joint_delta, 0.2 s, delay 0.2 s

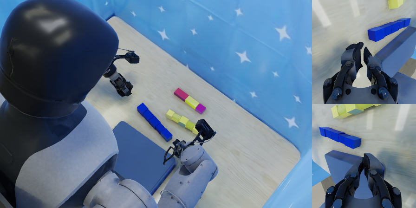R joints -89 -77 84 -110 -47 11 78, 352 -114 62, 28 55 -79, 6 -83 -55, 0. L joints 75 -65 -80 -91 28 -7 -77, 385 178 59, 14 -60 -79, -25 -79 56, 0. Camera -100 -433 1369, 35 33 -88, 69 -72 0

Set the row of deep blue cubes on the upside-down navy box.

R529491415583492520406500 L486476583543527517583500
